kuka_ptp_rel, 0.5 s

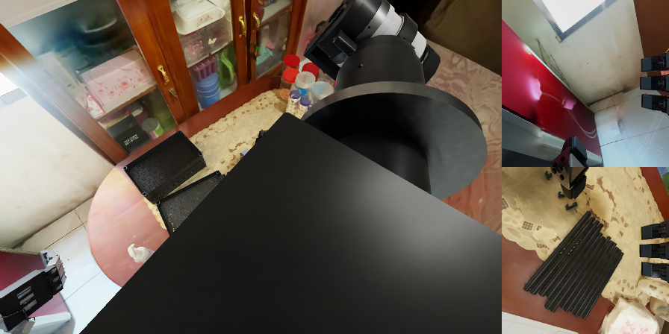R joints 114 -91 -110 18 103 -89 -14, 326 -491 137, 4 2 -100, 23 97 3, 114, tips -111 -40 144, -162 -174 130, -136 -196 131, -109 -214 123. L joints -103 -63 -129 35 -52 -75 12, 611 420 187, 78 54 -32, 52 -84 -14, 114, tips -112 42 144, -162 175 129, -136 197 129, -109 215 121. Torso joints 273. Base. Head -52 62. Camera 19 -49 1068, 29 -37 -88, -79 -62 0

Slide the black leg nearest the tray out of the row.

R: PTP_REL {A1 0.00, A2 0.03, A3 1.44, A4 0.16, A5 -0.75, A6 -0.50, A7 -0.57}
L: PTP_REL {A1 0.80, A2 -0.27, A3 -0.01, A4 2.98, A5 0.03, A6 -1.30, A7 -1.81}
SET_torso({t1 -6.6})
